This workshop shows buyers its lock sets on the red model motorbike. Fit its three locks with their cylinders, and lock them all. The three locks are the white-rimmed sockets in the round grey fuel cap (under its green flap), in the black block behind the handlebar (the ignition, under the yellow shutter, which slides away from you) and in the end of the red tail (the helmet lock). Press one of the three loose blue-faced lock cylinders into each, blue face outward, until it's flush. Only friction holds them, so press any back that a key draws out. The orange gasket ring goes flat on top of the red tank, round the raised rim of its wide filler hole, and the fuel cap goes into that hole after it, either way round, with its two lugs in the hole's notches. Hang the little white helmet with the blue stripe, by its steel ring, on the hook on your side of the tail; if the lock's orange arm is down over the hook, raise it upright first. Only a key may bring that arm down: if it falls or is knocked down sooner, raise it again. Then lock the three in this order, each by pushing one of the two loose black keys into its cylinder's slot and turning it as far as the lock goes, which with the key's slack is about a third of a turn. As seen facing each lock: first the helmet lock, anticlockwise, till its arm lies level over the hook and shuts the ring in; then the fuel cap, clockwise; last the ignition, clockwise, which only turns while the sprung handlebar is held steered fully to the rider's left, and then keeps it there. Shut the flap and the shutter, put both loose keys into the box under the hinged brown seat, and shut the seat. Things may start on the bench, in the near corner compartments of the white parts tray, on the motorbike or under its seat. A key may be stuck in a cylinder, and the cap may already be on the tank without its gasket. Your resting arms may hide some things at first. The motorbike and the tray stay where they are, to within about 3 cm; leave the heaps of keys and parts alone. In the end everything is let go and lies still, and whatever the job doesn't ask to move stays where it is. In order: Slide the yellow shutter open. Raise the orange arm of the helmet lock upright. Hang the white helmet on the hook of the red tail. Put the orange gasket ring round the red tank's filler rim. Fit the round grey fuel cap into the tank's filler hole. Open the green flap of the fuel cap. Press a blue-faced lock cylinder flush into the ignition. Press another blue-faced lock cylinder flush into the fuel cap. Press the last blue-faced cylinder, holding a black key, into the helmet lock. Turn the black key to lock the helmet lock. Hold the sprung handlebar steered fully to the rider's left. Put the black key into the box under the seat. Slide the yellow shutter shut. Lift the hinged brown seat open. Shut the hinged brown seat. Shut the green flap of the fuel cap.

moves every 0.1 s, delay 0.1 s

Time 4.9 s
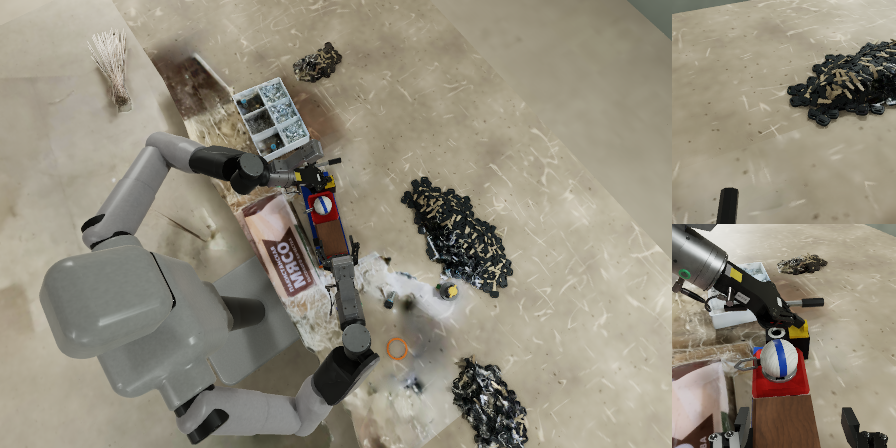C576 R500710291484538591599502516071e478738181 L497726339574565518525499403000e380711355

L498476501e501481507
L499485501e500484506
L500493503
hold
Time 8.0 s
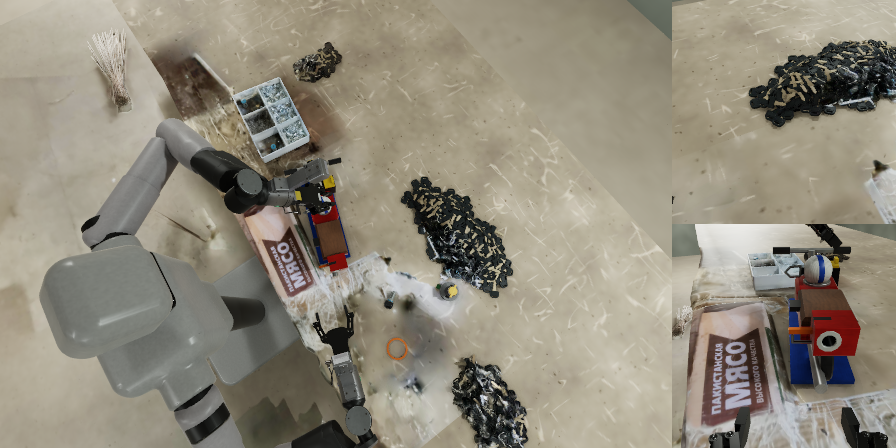C576 R497732247476524594597501525071e446730144 L497715313570570513520498402022e396694355

L484505436501506502500e523450492
L481512439502506501500e523456489
L480515442503506500500
L481519450502506500500
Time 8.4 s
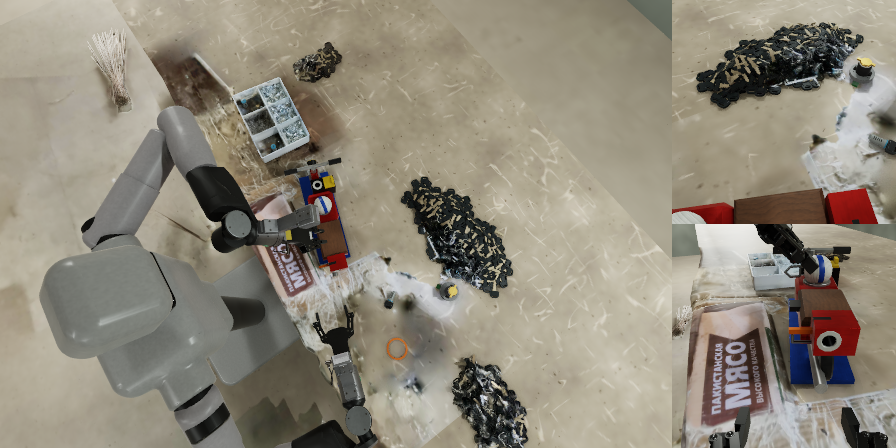C576 R497732247476524594597501525071e446730144 L491718291570571509514498401022e404680352

L484519459501505500500e522482484
L488516473501503500500e516482487
L492511481502503500500
L496505490
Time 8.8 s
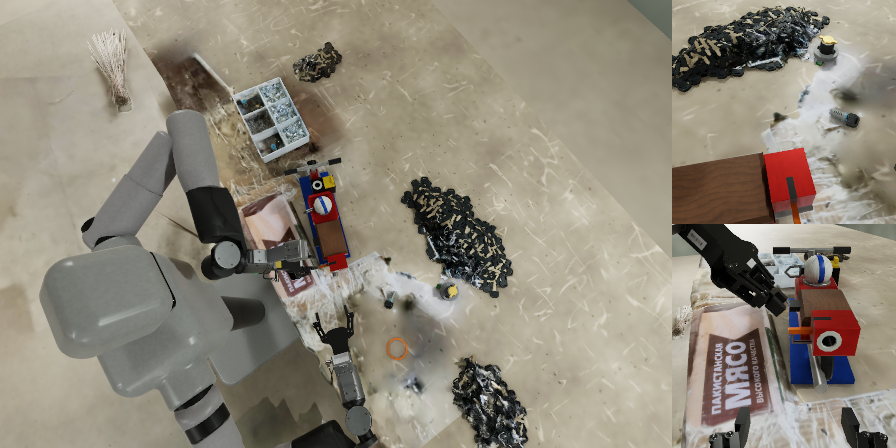C576 R497732247476524594597501525071e446730144 L485725277571571506509499400022e412674346

L498502496
hold
hold
L503505500
L507509500
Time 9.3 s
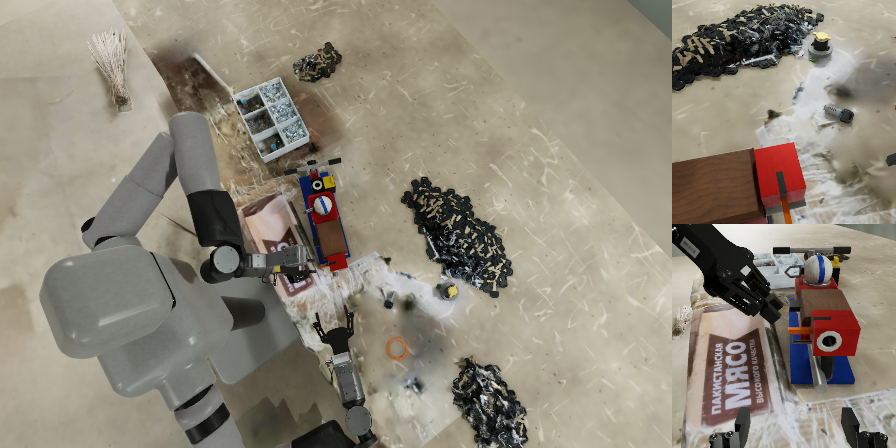C576 R497732247476524594597501525071e446730144 L485726275571570505508500400022e414673345

L509514500
L510515500e503492496
L508514501e503489496
L508509503
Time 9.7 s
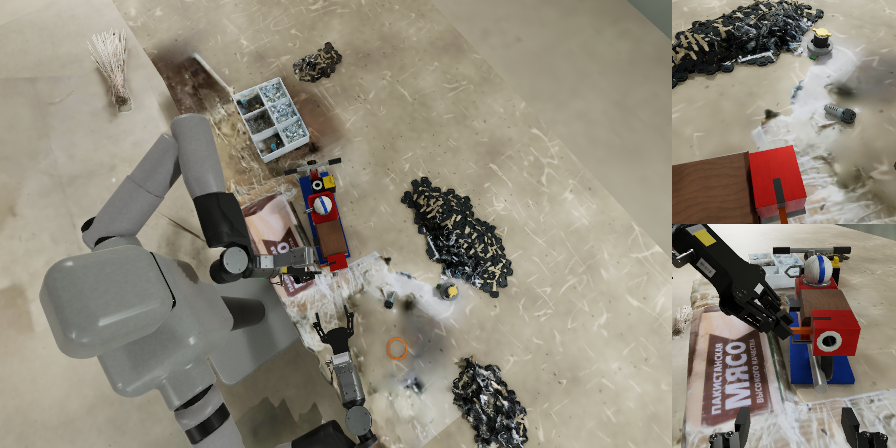C576 R497732247476524594597501525071e446730144 L489731275571571505508499400022e415673344

L504505501500500500483
L501502499500500500483
L500501499500500500490
hold
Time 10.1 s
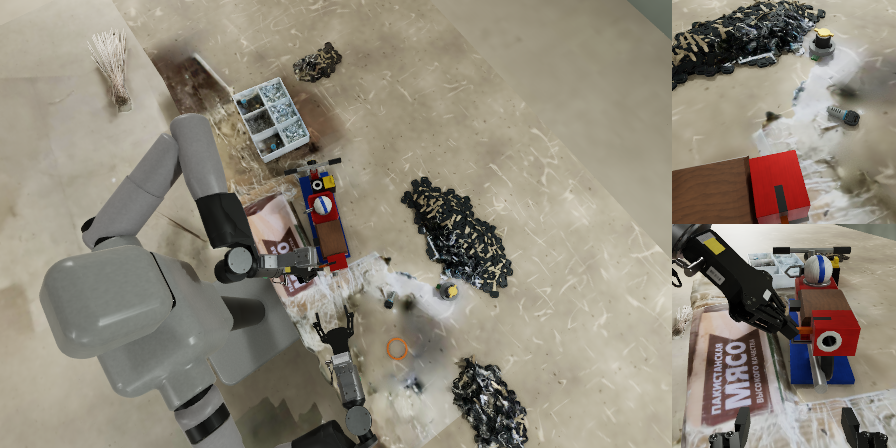C576 R497732247476524594597501525071e446730144 L490732275571570505508499400007e415672343

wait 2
L501496501
L502490501
L504485501
L507482502e496486499
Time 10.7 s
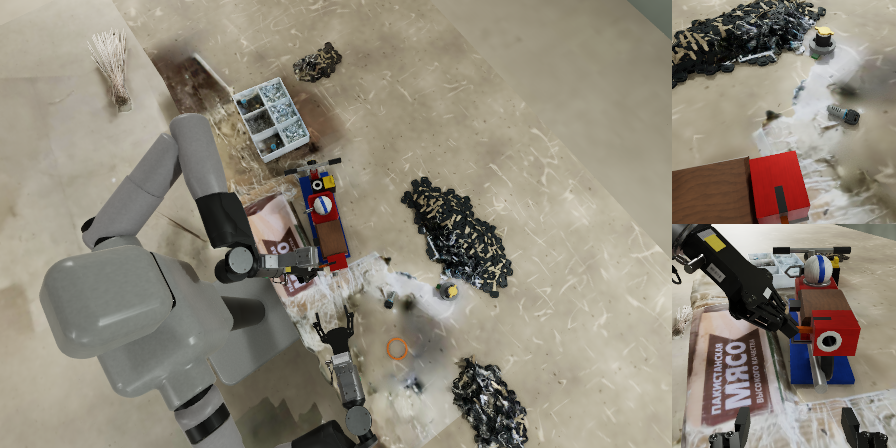C576 R497732247476524594597501525071e446730144 L490731275570571505508499400007e415671343

L510482503e497486499
L513481504
L517482505
L519484506
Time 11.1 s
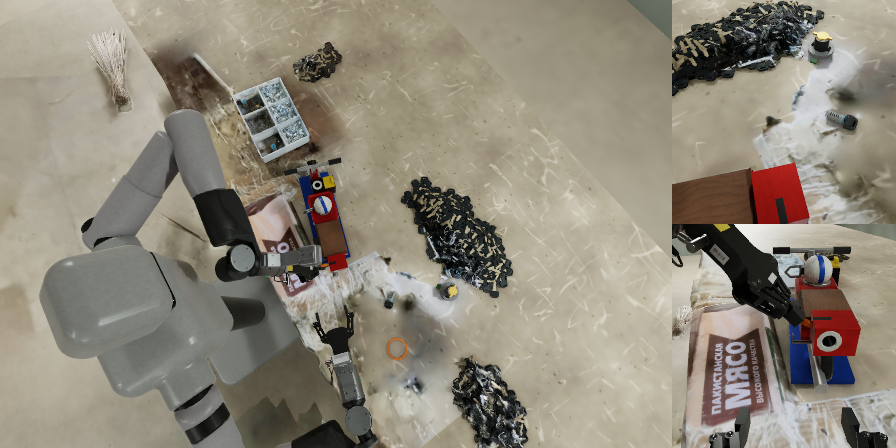C576 R497732247476524594597501525071e446730144 L493726276569572505507500400007e415667343

L519488507
L519491507
L500500500500500500500
L500500500
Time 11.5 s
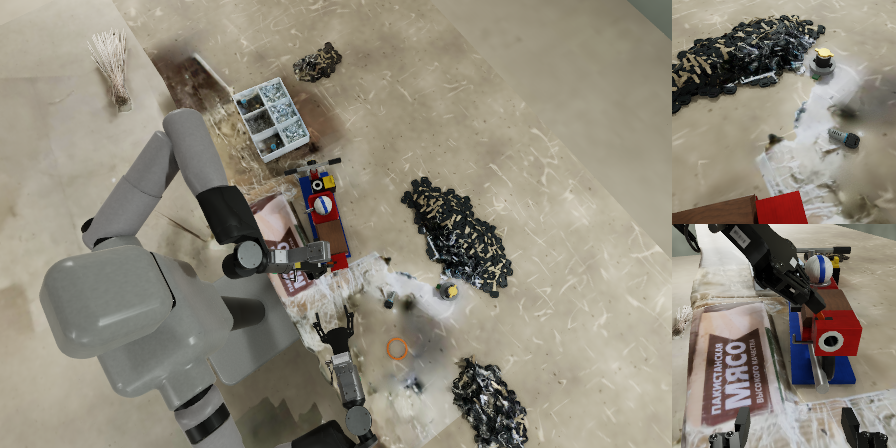C576 R497732247476524594597501525071e446730144 L498723277570571505507499400007e415667342

L498501499
hold
hold
hold
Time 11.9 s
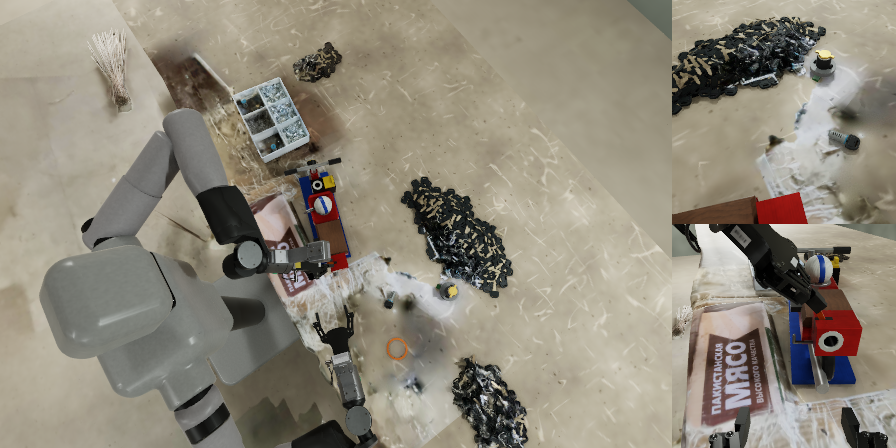C576 R497732247476524594597501525071e446730144 L497723277570571505507500400007e415666342

L501500500
L503499501
L504499501
L505499502
L505499502
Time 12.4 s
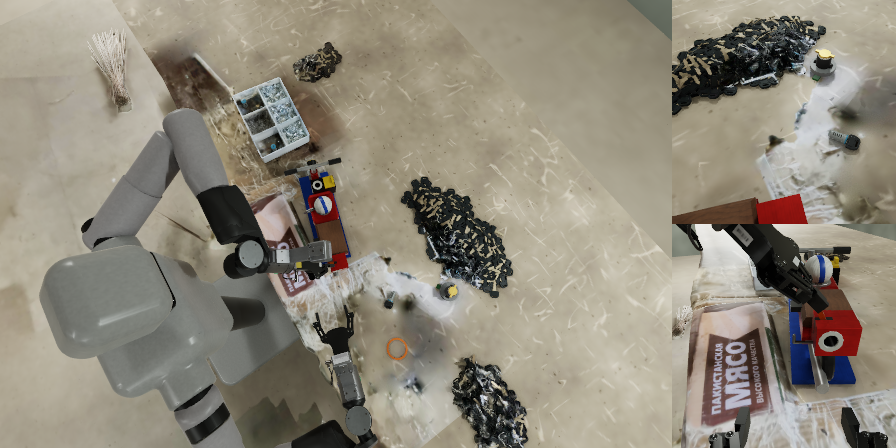C576 R497732247476524594597501525071e446730144 L498723277570571505507500400007e415666342

L505499502
L505499502
L505499502
L505499502
